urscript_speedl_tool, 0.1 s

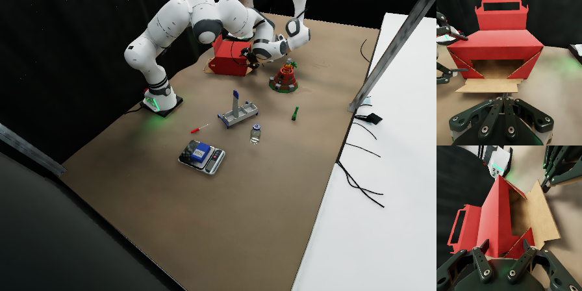R 136 681 1246, -52 54 66, 56 80 -21, 86. L 264 737 1338, -80 57 20, 24 0 97, 0. Camera 771, -5 80 60, 100 6 0

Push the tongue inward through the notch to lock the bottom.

speedl(in_tool([0.000, 0.000, 0.000, 0.00, 0.00, 0.00]), a=5) # right
rq_move(13) # right
speedl(in_tool([0.027, -0.013, 0.016, 0.45, 0.19, -0.32]), a=5) # left
rq_move(254) # left
